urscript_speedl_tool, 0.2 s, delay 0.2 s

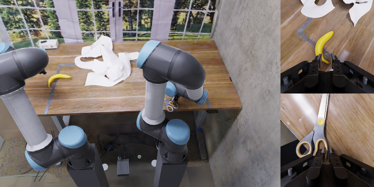R 226 1119 893, 0 100 0, 58 0 81, 9. L -639 999 1056, 39 87 31, 63 0 -78, 23. Camera 1143, 0 76 65, 100 0 0

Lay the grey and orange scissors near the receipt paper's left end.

speedl(in_tool([0.007, -0.001, -0.056, 0.00, 0.00, 0.00]), a=5) # right
rq_move(254) # right
speedl(in_tool([0.000, 0.000, 0.000, 0.00, 0.00, 0.00]), a=5) # left
rq_move(183) # left
